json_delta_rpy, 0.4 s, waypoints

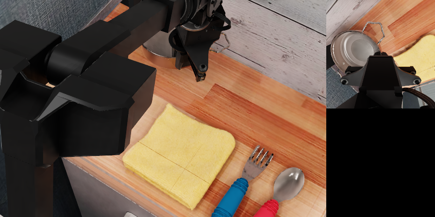R 369 100 76, 9 16 -98, -56 -81 -18, 6. Camera 7 -128 614, 44 32 -84, 59 -81 0

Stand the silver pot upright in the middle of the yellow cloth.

{"arm": {"position": {"x": -82.5, "y": -65.2, "z": 7.2}, "rotation": {"roll": -0.3, "pitch": -0.3, "yaw": -0.8}, "grip": 0.00}}
